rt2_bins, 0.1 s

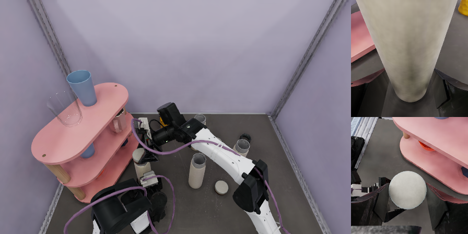R 321 181 241, -23 89 -39, 97 23 -5, 59. L 309 179 59, 93 36 -7, 36 -93 -1, 63. Camera -60 60 866, 67 -2 -74, -1 -100 2

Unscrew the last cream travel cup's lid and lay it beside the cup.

0 127 128 133 132 127 130 126 128 128 128 128 128 128 127
